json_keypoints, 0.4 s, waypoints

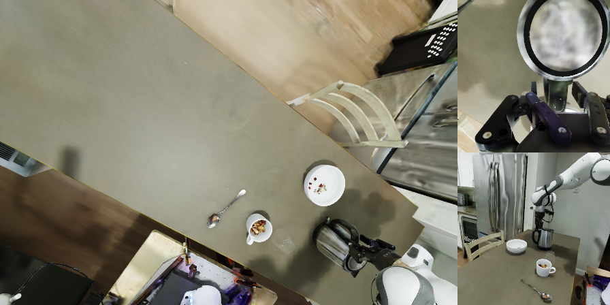R 567 -253 164, -2 -2 -100, -66 76 0, 56. Camera 576 465 771, -1 -24 -97, 57 -80 19
{"arm": {"points": [568.9, -250.9, 284.2, 591.9, -282.1, 164.4, 542.0, -224.5, 164.1]}}

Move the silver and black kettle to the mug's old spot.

{"arm": {"points": [565.7, -249.0, 279.3, 577.4, -262.7, 159.2, 553.9, -235.3, 159.3]}}
